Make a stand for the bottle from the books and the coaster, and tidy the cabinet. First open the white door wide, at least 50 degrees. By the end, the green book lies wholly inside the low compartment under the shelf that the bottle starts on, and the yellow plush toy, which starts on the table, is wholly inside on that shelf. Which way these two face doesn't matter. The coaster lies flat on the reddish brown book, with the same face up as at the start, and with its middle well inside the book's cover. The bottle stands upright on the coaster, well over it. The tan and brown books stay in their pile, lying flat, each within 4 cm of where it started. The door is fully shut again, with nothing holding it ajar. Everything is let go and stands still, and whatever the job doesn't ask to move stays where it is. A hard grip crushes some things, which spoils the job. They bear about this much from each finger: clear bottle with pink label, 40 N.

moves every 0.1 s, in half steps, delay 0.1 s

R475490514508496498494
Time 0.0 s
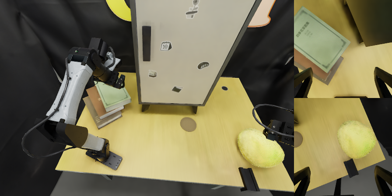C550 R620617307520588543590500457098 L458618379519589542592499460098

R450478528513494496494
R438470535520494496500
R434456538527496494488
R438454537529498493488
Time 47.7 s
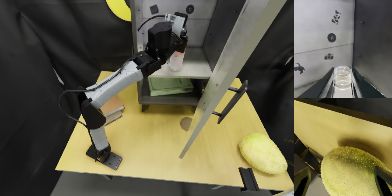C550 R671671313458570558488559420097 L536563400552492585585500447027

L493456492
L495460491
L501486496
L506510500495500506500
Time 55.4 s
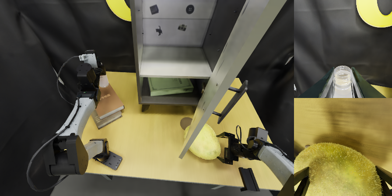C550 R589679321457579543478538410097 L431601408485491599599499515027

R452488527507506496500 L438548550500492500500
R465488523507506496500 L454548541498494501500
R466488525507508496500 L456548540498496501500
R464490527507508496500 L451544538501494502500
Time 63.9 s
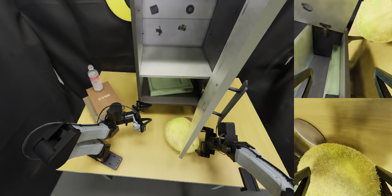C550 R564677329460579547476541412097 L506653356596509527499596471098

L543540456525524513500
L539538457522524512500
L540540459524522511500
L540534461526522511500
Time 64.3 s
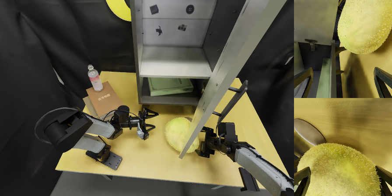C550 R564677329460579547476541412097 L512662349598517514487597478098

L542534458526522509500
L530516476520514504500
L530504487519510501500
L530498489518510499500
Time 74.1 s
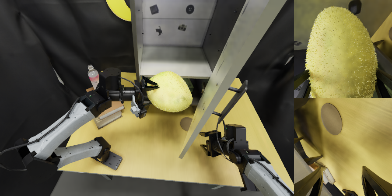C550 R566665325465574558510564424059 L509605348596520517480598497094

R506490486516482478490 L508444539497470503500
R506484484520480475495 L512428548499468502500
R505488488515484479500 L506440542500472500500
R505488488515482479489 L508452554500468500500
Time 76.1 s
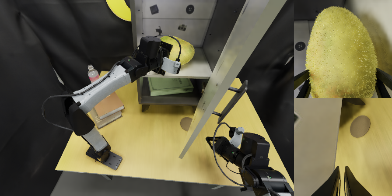C550 R567647318465559573568569477010 L526592399557528577483596477094

R489442491536466468500 L496488528512484490500
R487434491540464467500 L502500527512488490500
R485434492542464466500 L502502520508490493500
R483440491542464466500 L501494516507490496500
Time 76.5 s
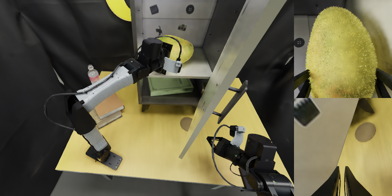C550 R566641316461554575579561498010 L526593402554525580487597479094

R479442492540464467500 L498494513506492498500
R477440492540464465500 L498494513506492498500
R474438495540464465500 L497494511506492498514
R472438496542462466500 L497494511504492499505
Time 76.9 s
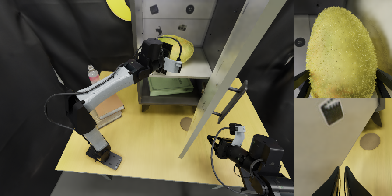C550 R564636315457549576585550517010 L526593403554524581488597480094

R469440495542462466500 L497494509504492499500
R467442493542462466500 L498502507
R465440494541464469500 L487502483
R467442495539468471500 L476498463
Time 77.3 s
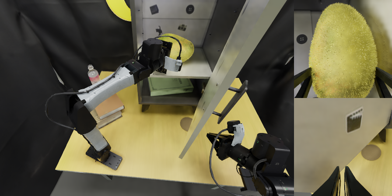C550 R561629315451543576587530539010 L526592404551521583490598482098

R472448496535472477500 L469496451
R480458496528480483500 L471488452
R483462499525482486500 L470490457
R483464499523484487500 L474498462
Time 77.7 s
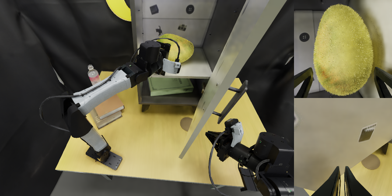C550 R558624314447539575584516552010 L523591400551519584491598483098

R483464499522484489500 L476508463495502504500
R483466499520486490500 L477506465495502504500
R485468498519486492500 L478506467493502504500
R485470498519488492500 L478506467493502504500
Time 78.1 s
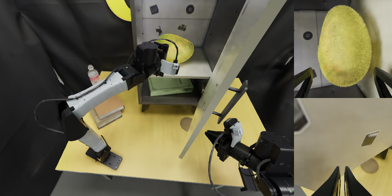C550 R557623314445538574582511556010 L521590397551518584492598484098

R485470500519488492500 L480508466493502504500
R485470500519488492500 L480512466493502506500
R487470500517490493500 L481512472493502506500
R489472499515492495500 L485512477493502506500
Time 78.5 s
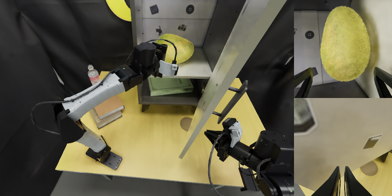C550 R556622314443538573580506559010 L519589394551518584492598484098

R490474501514492498500 L487512483493502506500
R492476500512494498500 L489514484493502506500
R492476500512494498500 L489514484493502506500
R492476500512496498500 L489512484495502504500
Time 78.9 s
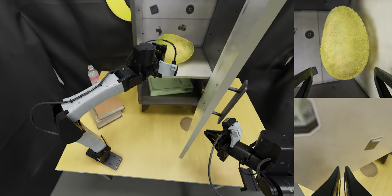C550 R555621314442537573579504561010 L519589393551519584491598483098

R494478500510496499500 L491510484495502504500
R496482501508496500500 L495506489
R498488501 L500504494
R500494500 L502504499
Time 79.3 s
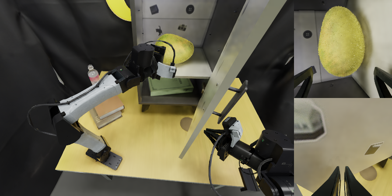C550 R554618314441534573578501563010 L517590391551521584490598481098

hold
hold
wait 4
L488498474489500493500
L478496446477500486500
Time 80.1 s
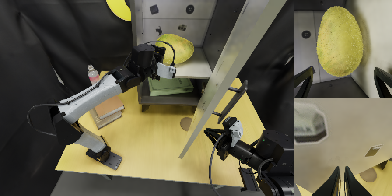C550 R554618314440534573577501563010 L517591391551522583490597480098

L464508423467500481491
L454516416460500477491
L451534421455498476495
L457560425450498479500
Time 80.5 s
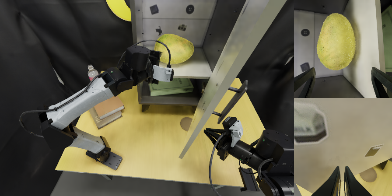C550 R554618314440534573577501563010 L512590380554527579500595468090

L466580427445500485494
L468582428445500485494
L478562448460500491500
L476556447459500489500
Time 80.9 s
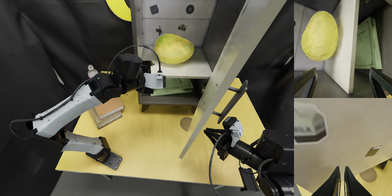C550 R554618314440534573577501563010 L506597369557538572510585448084

L474556441457500488500
L479550452466500491500
L477552444464500490500
L475554439459500487500
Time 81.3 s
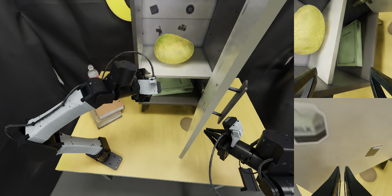C550 R554618314440534573577501563010 L503603362560546565516574434084

L481548451466500491500
L476550447462500491500
L474552441459498489500
L470566428451500490500
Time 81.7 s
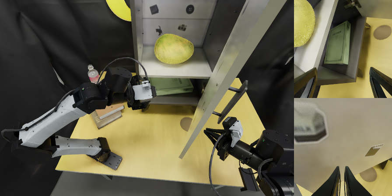C550 R554618314440534573577501563010 L499608354564551558521561423084

L468568422448500488500
R473500514500502500500 L470562428451498490500
R448500528 L474558433453498491500
R437498540501506502500 L477548444460498491500
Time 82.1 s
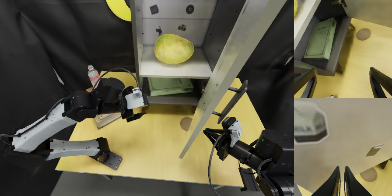C550 R552618313439534572576501565010 L494615343569556546525541412084

R444496558502518501500 L477546451462498493500
R448488570505526503500 L477546451463500494500
R443482574507526504500 L476544449463500494500
R468476562510526505500 L484534461472500498500
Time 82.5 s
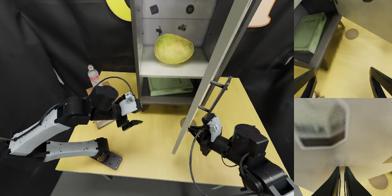C550 R539621318439538569576502565009 L490621335572558537528523407084

R471474565511526507500 L491524476482500501500
R468468568511526507500 L497516489490500503500
R450466578511524507500 L496514495495500504500
R464474561508520506500 L497514497
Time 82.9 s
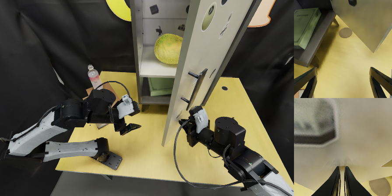C550 R531622327445539574580501559009 L489623332574560532529514406084

R467476564511520507500 L497514497
R469474570511522507500 L497510497
R456472582511522507500 L499506498
R469478564508518506500
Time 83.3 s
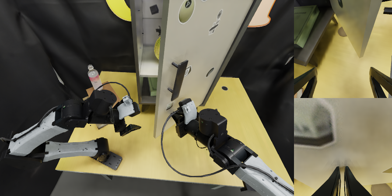C550 R524621336450539577584501554009 L488624332573561531529514405084

R472478567511518507500
R474476573509518508500
R464474588509520508500
R474482566508516506500
